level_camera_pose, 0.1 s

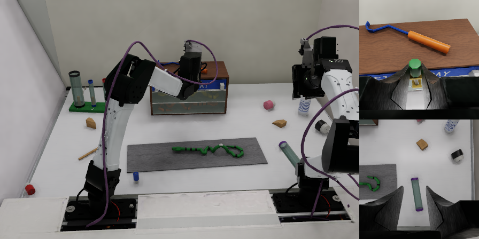R 388 583 1028, -5 59 81, 100 1 6, 39. L 40 626 1272, 2 8 100, 100 2 -2, 18. Camera 822, 0 55 84, 100 0 0
R597646507495559581600501506039 L510657568502508600600502498018

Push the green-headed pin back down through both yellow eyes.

R597646507495559581600501506040 L510656568502507600600502498040
